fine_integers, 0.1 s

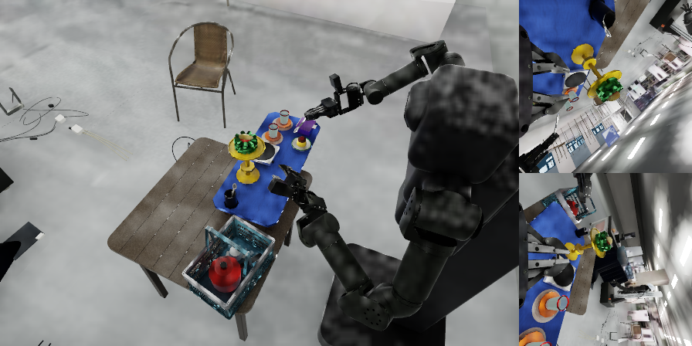R 457 -311 342, 74 64 -22, 60 -77 -23, 10. L 462 22 321, 73 -63 -27, -24 -61 76, 38. Camera 228 750 1192, 26 -60 -75, -92 -39 0
45741,-31121,34231,-20296,-4894,-14808,952,46151,2216,32079,19749,1953,10325,3769

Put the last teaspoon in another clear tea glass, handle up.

47939,-34014,34572,-21941,-4678,-14117,0,48234,2806,31458,20797,1355,11575,3806
